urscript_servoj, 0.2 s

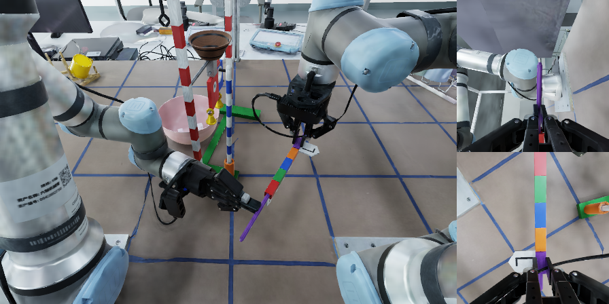R joints 103 -106 130 -116 -90 224, 305 -166 154, 0 0 -100, 51 86 0, 16. L joints -101 -107 -137 -115 19 -90, 131 -47 133, -50 -87 1, 0 0 -100, 7. Camera -133 -7 579, 68 2 -73, 2 -100 -2
servoj([1.8013, -1.8444, 2.2765, -2.0238, -1.5722, 3.9070]) # right
rq_move(207) # right
servoj([-1.7614, -1.8672, -2.3960, -2.0068, 0.3316, -1.5721]) # left
rq_move(235) # left

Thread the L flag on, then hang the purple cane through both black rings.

servoj([1.8537, -1.8759, 2.2990, -2.0145, -1.5736, 3.9591]) # right
rq_move(255) # right
rq_move(255) # left
